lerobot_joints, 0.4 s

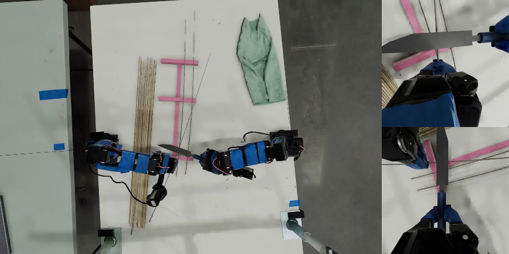R joints -6 30 -44 87 -117, -37 -28 100, -4 31 -95, 93 -35 -15, 15. L joints 11 5 4 63 -7, -56 65 79, -6 -32 -94, -36 -88 32, 2. Camera 27 24 809, 6 -1 -100, -2 -100 1
{"right_j1.pos": -5.6, "right_j2.pos": 30.2, "right_j3.pos": -44.3, "right_j4.pos": 86.5, "right_j5.pos": -116.9, "right_grip.pos": 13, "left_j1.pos": 10.9, "left_j2.pos": 5.0, "left_j3.pos": 3.9, "left_j4.pos": 62.9, "left_j5.pos": -6.9, "left_grip.pos": 2}

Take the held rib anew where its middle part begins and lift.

{"right_j1.pos": -7.5, "right_j2.pos": 28.7, "right_j3.pos": -39.2, "right_j4.pos": 82.0, "right_j5.pos": -119.3, "right_grip.pos": 0, "left_j1.pos": 10.8, "left_j2.pos": 5.5, "left_j3.pos": 4.0, "left_j4.pos": 62.9, "left_j5.pos": -7.1, "left_grip.pos": 0}
